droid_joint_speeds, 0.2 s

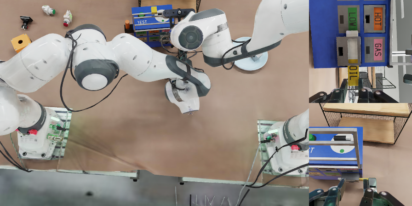R joints 55 12 2 -126 -67 150 106, 383 -26 168, 60 9 -79, 14 -99 0, 33. L joints -64 63 -16 -86 105 83 125, 413 -62 81, 99 15 1, -1 0 100, 19. Camera -250 19 1061, 34 2 -94, 6 -100 0

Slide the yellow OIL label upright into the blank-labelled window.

[0.00, 0.00, 0.00, 0.00, 0.00, 0.00, 0.00, 0.60, 0.04, -0.13, 0.00, -0.26, 0.01, 0.01, -0.13, 1.00]
